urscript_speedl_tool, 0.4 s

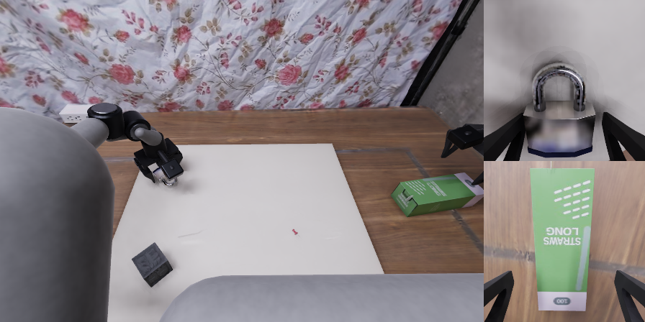R 526 422 390, -18 98 -4, -19 0 98, 88. L -230 528 464, -1 100 -1, -77 -1 -64, 66. Base. Camera 557, 0 72 70, 100 0 0

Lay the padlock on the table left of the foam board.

speedl(in_tool([0.000, 0.000, 0.000, 0.00, 0.00, 0.00]), a=5) # right
rq_move(0) # right
speedl(in_tool([-0.002, -0.003, 0.003, 0.01, 0.00, -0.01]), a=5) # left
rq_move(221) # left
set_base([0.000, 0.000, 0.000])
